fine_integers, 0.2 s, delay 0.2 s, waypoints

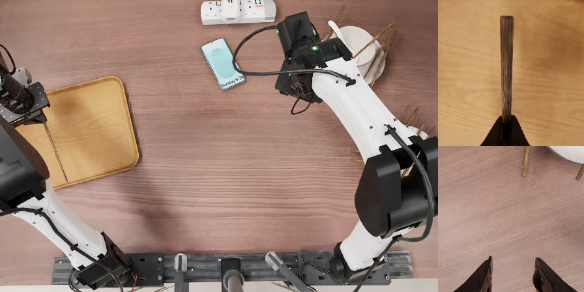R 395 -161 121, 29 -13 -95, -38 -92 1, 27. L 350 450 63, -3 -4 -100, 45 -89 2, 5. Camera 16 18 889, 30 1 -95, -1 -100 -1
39475,-16052,12116,29757,-5897,4752,2732,34966,44998,6261,30230,7264,-602,495

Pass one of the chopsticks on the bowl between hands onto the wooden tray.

41189,-19936,12911,28616,-8893,4815,2856,35324,49127,6305,30601,6698,-419,0
